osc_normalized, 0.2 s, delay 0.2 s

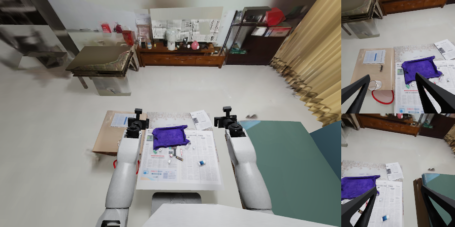R 607 -292 611, 80 -7 -60, 2 -99 15, 89. L 600 280 586, 78 6 -63, -3 -99 -13, 89. Base. Camera 160 63 1314, 56 0 -83, 1 -100 0

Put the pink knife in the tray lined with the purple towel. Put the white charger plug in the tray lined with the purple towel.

[0.000, 0.000, 0.000, 0.000, 0.000, 0.000, -0.98, 0.000, 0.000, 0.000, 0.000, 0.000, 0.000, -0.98, 0.057, 0.009, 0.000]
